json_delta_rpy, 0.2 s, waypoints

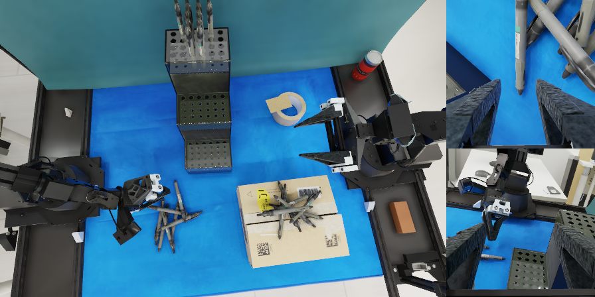R -4 -165 306, -3 99 11, 99 2 16, 56. L -52 183 61, -1 -64 -77, -28 74 -61, 28. Camera -146 18 779, 29 -3 -96, -11 -99 0

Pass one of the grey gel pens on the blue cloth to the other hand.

{"right": {"position": {"x": 0.0, "y": 0.0, "z": 0.1}}, "left": {"position": {"x": 4.3, "y": -2.0, "z": -6.0}, "rotation": {"roll": 0.1, "pitch": -0.5, "yaw": -0.4}, "grip": 0.50}}
